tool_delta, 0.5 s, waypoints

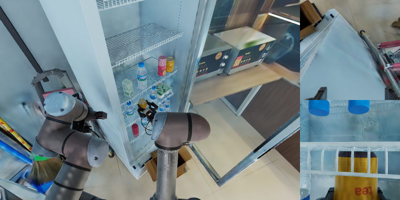R -59 770 690, -55 0 84, -84 -1 -55, 62. L -284 594 439, -2 88 48, -100 -2 0, 87. Camera 1666, 0 73 68, 100 1 0

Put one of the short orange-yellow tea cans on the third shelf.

R466500499500500499459
